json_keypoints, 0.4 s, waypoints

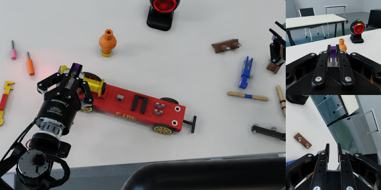R 479 -305 241, 88 6 -47, 44 -46 77, 19. L 394 208 172, 94 -31 -16, -32 -95 -5, 14. Camera 3 197 883, 41 -18 -89, -9 -98 16
{"right": {"points": [373.1, -313.1, 297.7, 470.0, -296.4, 226.4, 487.3, -314.5, 256.3]}, "left": {"points": [281.2, 245.3, 191.3, 388.2, 191.9, 171.7, 399.1, 223.8, 173.2]}}

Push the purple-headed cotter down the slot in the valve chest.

{"right": {"points": [373.0, -313.2, 297.6, 469.6, -295.9, 225.7, 487.7, -314.8, 256.9]}, "left": {"points": [280.5, 243.6, 194.0, 389.8, 196.5, 175.9, 396.3, 215.4, 176.7]}}
